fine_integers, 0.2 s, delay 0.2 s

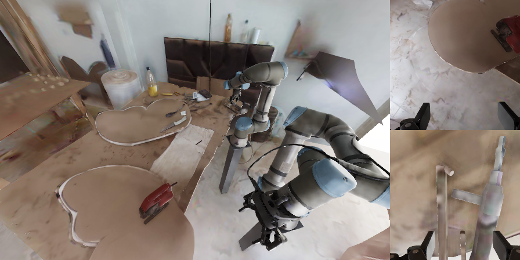R -146 -759 89, 0 0 -100, -90 -44 0, 77. L 379 371 430, 49 0 -87, 0 -100 0, 88. Camera 580 462 1005, -17 -69 -70, -97 23 0
-14569,-75934,8887,26670,-16595,-88,7666,37944,37121,42975,30392,2,7931,8759

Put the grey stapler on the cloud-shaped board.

-19741,-70902,8200,25125,-18839,27,7660,37945,37122,42982,30392,2,7933,8760
